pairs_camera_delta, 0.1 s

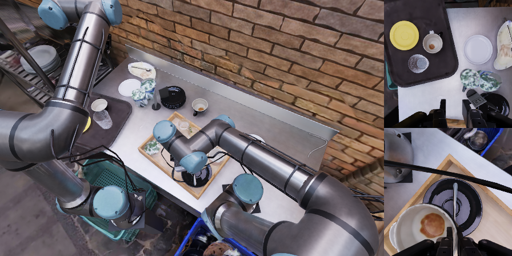R -11 149 915, 25 45 86, -96 19 18, 8. L -377 -300 885, 2 52 86, 54 -72 43, 27. Camera 1000, -2 -51 -86

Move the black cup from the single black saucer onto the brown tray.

R: position x=-2 y=-1 z=+0 rotation rx=+0.0 ry=-0.1 rz=+0.0 grip=-7 | L: position x=+0 y=+0 z=+0 grip=-1
